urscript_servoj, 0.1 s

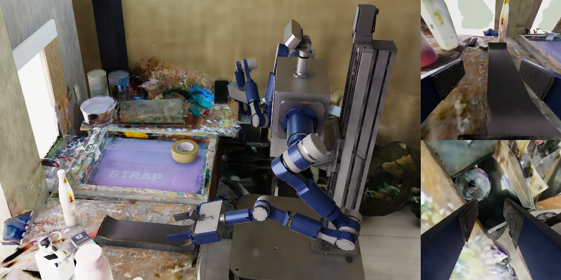R joints -83 102 150 -135 -30 114 42, 219 -561 144, -13 -27 -95, -88 48 -1, 37. L joints -44 -88 108 -146 31 33 -21, 389 395 236, 93 -2 -36, -1 -100 1, 86. Camera 110 1492 1367, 12 -82 -56, -99 -14 0
servoj([-1.4473, 1.7867, 2.6142, -2.3602, -0.5184, 1.9896, 0.7356]) # right
rq_move(145) # right
servoj([-0.7607, -1.5340, 1.8883, -2.5414, 0.5427, 0.5727, -0.3700]) # left
rq_move(0) # left

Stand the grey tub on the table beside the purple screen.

servoj([-1.5136, 1.7543, 2.6858, -2.3179, -0.3945, 1.9337, 0.6812]) # right
rq_move(164) # right
servoj([-0.7633, -1.5317, 1.8864, -2.5451, 0.5411, 0.5762, -0.3708]) # left
